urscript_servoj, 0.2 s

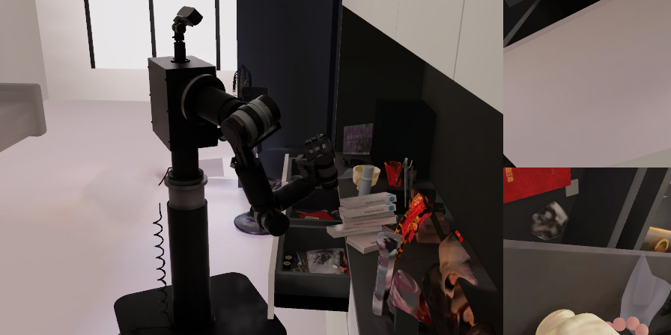R joints 109 -77 -79 -86 -87 -64 79, 502 -88 97, 40 8 -91, -78 -49 -38, 114, tips -111 -40 144, -161 -173 131, -136 -195 131, -109 -214 123. L joints -76 -66 -141 87 -68 -110 -1, 484 415 -83, 91 29 -30, 29 -96 -4, 114, tips -112 41 144, -161 174 130, -135 196 130, -109 215 121. Torso joints 71. Base. Camera -475 -1763 821, 36 87 -34, 92 -38 0
servoj([1.9048, -1.3448, -1.3797, -1.5091, -1.5126, -1.1142, 1.3731]) # right
rq_move(0) # right
set_thumb([-0.111, -0.040, 0.144]) # right
set_index([-0.161, -0.173, 0.131]) # right
set_middle([-0.136, -0.195, 0.131]) # right
set_ring([-0.109, -0.214, 0.123]) # right
servoj([-1.3213, -1.1506, -2.4661, 1.5173, -1.1922, -1.9149, -0.0164]) # left
rq_move(0) # left
set_thumb([-0.112, 0.041, 0.144]) # left
set_index([-0.161, 0.174, 0.130]) # left
set_middle([-0.135, 0.196, 0.130]) # left
set_ring([-0.109, 0.215, 0.121]) # left
set_torso([0.071])
set_base([0.000, 0.000, 0.0000])

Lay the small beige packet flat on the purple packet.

servoj([1.9012, -1.3483, -1.3812, -1.5137, -1.5286, -1.0992, 1.3915]) # right
set_thumb([-0.112, -0.040, 0.144]) # right
set_ring([-0.109, 0.215, 0.122]) # left
